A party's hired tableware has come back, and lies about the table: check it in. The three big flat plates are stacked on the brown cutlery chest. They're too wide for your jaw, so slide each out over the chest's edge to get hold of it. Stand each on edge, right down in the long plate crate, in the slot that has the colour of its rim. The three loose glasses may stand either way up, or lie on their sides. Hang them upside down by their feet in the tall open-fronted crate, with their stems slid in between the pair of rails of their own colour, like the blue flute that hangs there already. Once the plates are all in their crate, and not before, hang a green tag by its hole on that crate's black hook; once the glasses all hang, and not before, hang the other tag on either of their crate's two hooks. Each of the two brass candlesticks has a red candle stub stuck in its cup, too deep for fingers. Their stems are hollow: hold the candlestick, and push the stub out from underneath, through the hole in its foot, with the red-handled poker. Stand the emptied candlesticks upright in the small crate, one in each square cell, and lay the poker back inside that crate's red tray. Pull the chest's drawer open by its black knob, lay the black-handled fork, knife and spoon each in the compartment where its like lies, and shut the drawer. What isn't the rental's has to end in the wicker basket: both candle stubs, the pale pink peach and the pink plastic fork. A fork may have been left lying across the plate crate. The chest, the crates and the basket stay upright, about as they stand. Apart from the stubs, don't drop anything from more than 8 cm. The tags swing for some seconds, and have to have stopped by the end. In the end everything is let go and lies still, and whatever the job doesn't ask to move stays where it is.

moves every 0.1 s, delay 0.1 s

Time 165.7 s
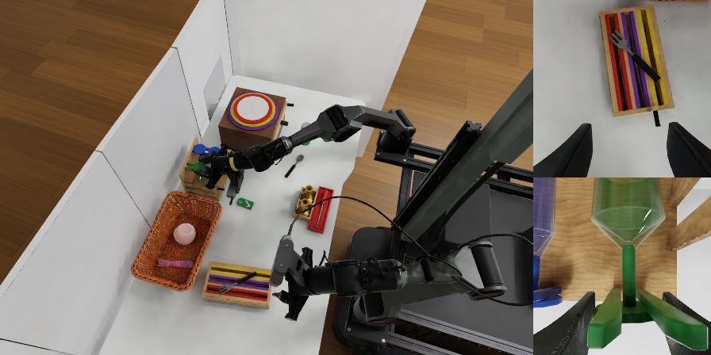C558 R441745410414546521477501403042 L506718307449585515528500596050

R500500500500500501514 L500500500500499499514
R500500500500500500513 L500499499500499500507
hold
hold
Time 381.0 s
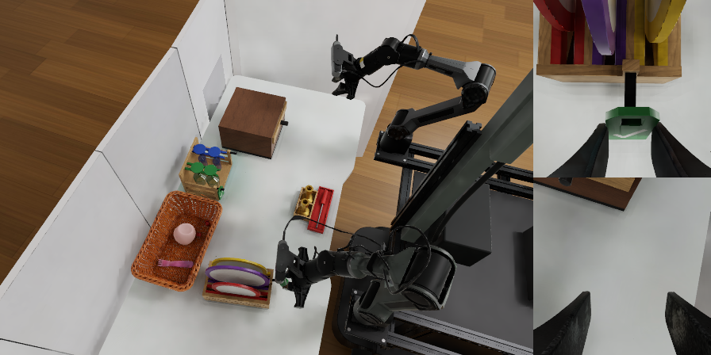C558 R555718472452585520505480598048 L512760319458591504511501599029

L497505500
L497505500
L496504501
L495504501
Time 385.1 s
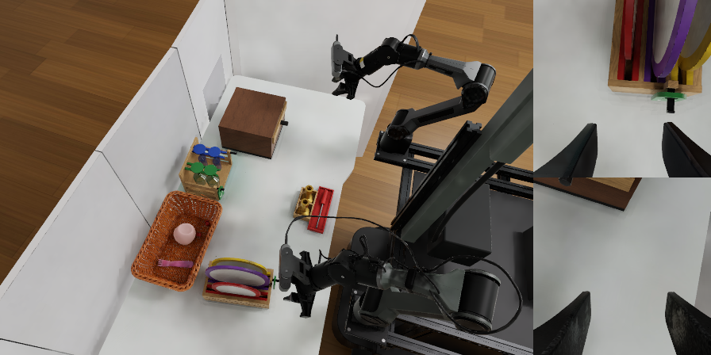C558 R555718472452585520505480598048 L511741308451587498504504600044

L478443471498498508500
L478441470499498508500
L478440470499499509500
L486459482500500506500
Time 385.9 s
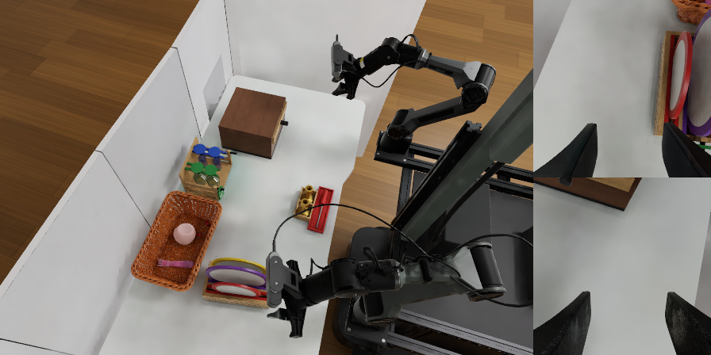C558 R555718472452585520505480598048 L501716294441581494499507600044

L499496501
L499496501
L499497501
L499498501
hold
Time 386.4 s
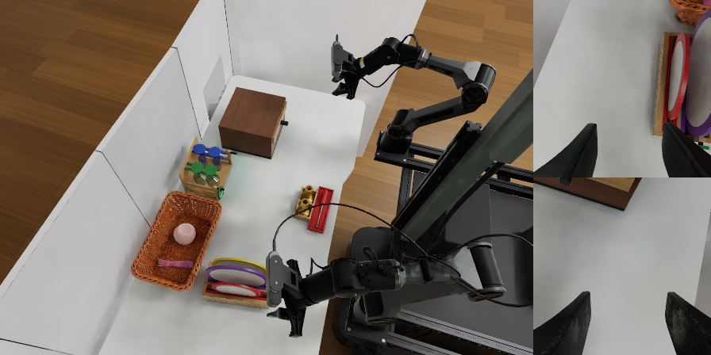C558 R555718472452585520505480598048 L500715294441580494499507600044

hold
hold
hold
hold
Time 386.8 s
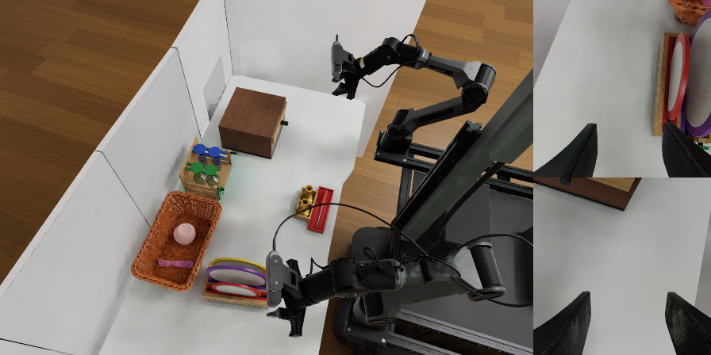C558 R555718472452585520505480598048 L500715294441580494499507600044

hold
hold
hold
hold
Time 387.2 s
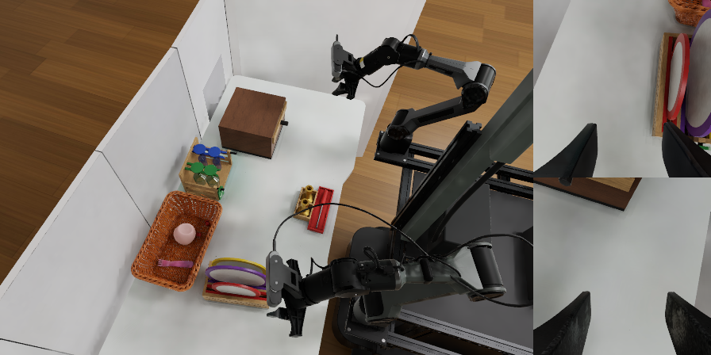C558 R555718472452585520505480598048 L500715294441580494499507600044

hold
hold
hold
hold
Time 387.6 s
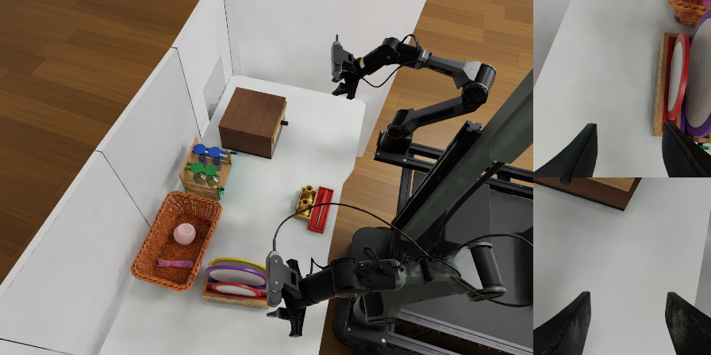C558 R555718472452585520505480598048 L500715294441580494499507600044

done
